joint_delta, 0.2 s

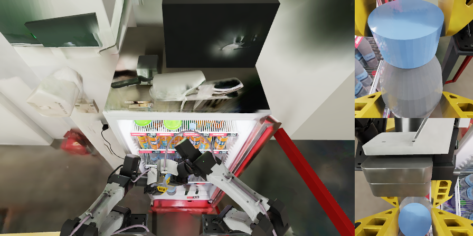R joints 42 71 60 -52 -29 -42, 155 25 651, -4 64 -77, 100 4 -2, 29. L joints -14 58 22 -22 61 55, 154 44 577, 4 -91 -41, -100 -4 0, 51. Camera -99 -22 1448, 57 1 -82, 1 -100 -1

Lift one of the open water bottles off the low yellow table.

R501496497505500494471 L500500500500500500460
